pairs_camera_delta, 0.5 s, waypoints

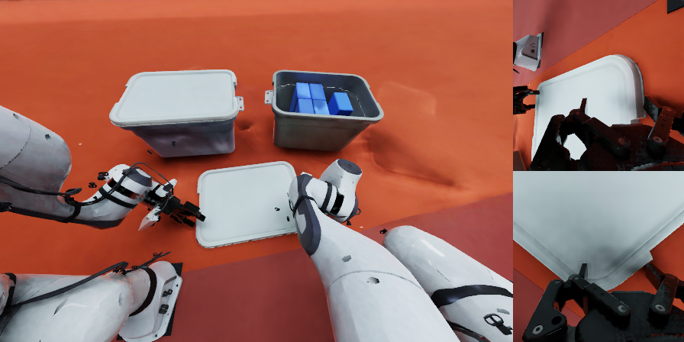R 221 192 682, -12 60 79, 61 -59 53, 88. L -242 218 619, 68 63 37, -71 46 53, 88. Camera 694, 2 -50 -86

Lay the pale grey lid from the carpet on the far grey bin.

R: position x=-12 y=-1 z=-2 rotation rx=+0.0 ry=-0.3 rz=-0.2 | L: position x=+13 y=-4 z=+1 rotation rx=+0.3 ry=+0.6 rz=+0.4 grip=-1
